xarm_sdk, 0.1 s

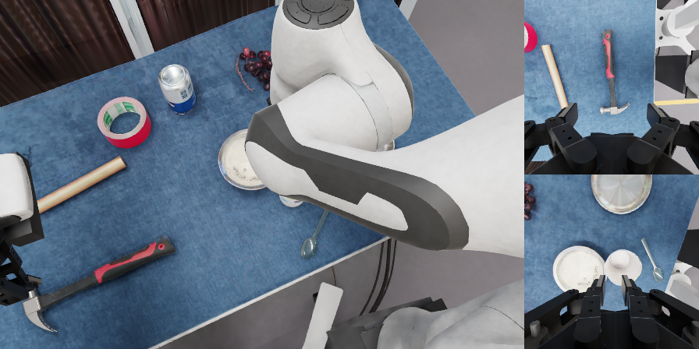R 374 -159 193, 0 0 -100, -96 -26 1, 21. L 328 246 294, 0 -1 -100, -100 2 0, 85. Camera 112 5 859, 33 -13 -93, -37 -93 0
right.set_servo_cartesian([374.0, -159.5, 193.1, 179.7, -0.2, -74.8])
right.set_gripper_position(214)
left.set_servo_cartesian([328.4, 246.5, 294.2, 179.9, -0.3, -90.9])
left.set_gripper_position(849)

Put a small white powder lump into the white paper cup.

right.set_servo_cartesian([396.8, -120.7, 148.5, 179.7, -0.1, -68.8])
right.set_gripper_position(140)
